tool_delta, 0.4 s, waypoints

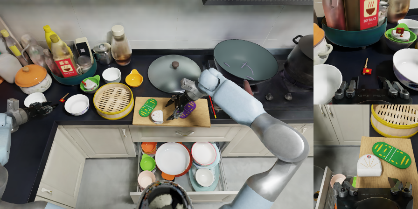R 52 820 526, -57 82 -2, -3 0 100, 82. L -570 848 606, 28 57 77, 94 0 -34, 44. Camera 891, 0 82 58, 100 0 0

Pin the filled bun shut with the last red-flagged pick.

R500500500500500499500 L501500548500500500499
